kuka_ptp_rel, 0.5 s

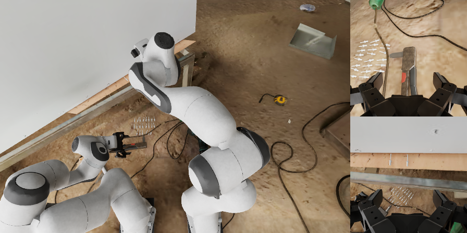R joints 20 -13 4 -120 12 135 -68, 539 95 460, 38 32 -87, 64 -77 0, 84. L joints -57 -44 105 -165 12 162 80, 349 226 80, 30 -58 -75, -95 -10 -30, 85. Camera -176 -9 1205, 53 -3 -85, -6 -100 0

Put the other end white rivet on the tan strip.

R: PTP_REL {A1 0.08, A2 0.01, A3 -0.03, A4 0.10, A5 0.00, A6 -0.19, A7 0.13}
R: GRIP(84.7)
L: PTP_REL {A1 3.16, A2 0.36, A3 -3.17, A4 -1.67, A5 0.09, A6 -0.37, A7 -0.64}
L: GRIP(84.7)
